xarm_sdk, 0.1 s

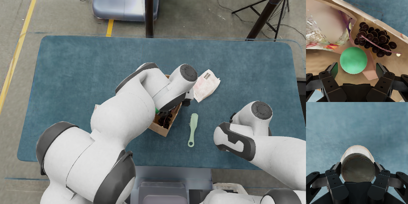R 313 -303 82, 0 1 -100, -98 18 0, 63. L 428 17 126, -1 26 -97, -100 -3 1, 74. Camera 73 56 1139, 34 -1 -94, 0 -100 1
right.set_servo_cartesian([313.4, -303.3, 82.1, 179.7, 0.3, -100.6])
right.set_gripper_position(626)
left.set_servo_cartesian([428.3, 16.7, 126.1, 179.5, 15.1, -88.7])
left.set_gripper_position(739)

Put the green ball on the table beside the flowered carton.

right.set_servo_cartesian([318.4, -304.2, 76.3, 179.9, 0.2, -100.6])
right.set_gripper_position(225)
left.set_servo_cartesian([436.5, 19.9, 92.5, 179.8, 14.7, -87.6])
left.set_gripper_position(738)
